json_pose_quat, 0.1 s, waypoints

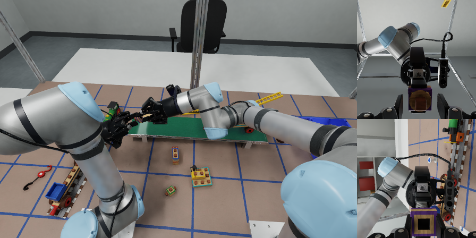R 380 231 354, -7 90 -43, 1 -43 -90, 31. L 379 253 344, 11 -90 43, 99 10 -5, 48. Camera -110 57 897, 67 3 -74, 6 -100 1
{"right": {"position": [0.380, 0.231, 0.354], "rotation": [0.535, -0.844, -0.023, 0.030], "gripper": 0.031}, "left": {"position": [0.379, 0.253, 0.344], "rotation": [0.617, 0.343, 0.410, -0.578], "gripper": 0.048}}

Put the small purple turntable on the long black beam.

{"right": {"position": [0.379, 0.231, 0.355], "rotation": [0.535, -0.844, -0.022, 0.031], "gripper": 0.000}, "left": {"position": [0.379, 0.248, 0.346], "rotation": [0.616, 0.352, 0.407, -0.575]}}
